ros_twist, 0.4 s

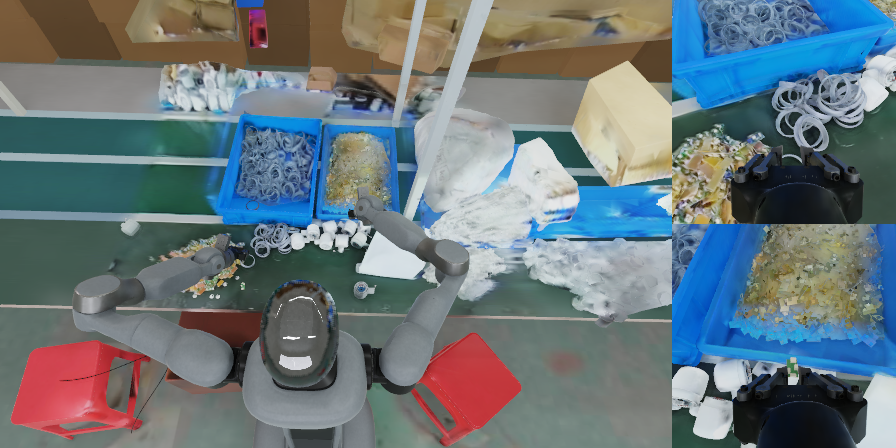R 696 -156 116, 48 8 -88, 12 -99 -3, 15. L 536 297 87, 59 -20 -78, -32 -95 -1, 25. Camera -185 -48 1427, 54 -2 -84, 1 -100 2

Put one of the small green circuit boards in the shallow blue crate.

right_twist: {linear: {x: 0.059, y: -0.090, z: 0.003}, angular: {x: -0.03, y: 0.06, z: -0.11}}
right_gripper: {position: 0.000}
left_twist: {linear: {x: -0.088, y: -0.001, z: -0.049}, angular: {x: 0.00, y: 0.02, z: -0.15}}
left_gripper: {position: 0.026}
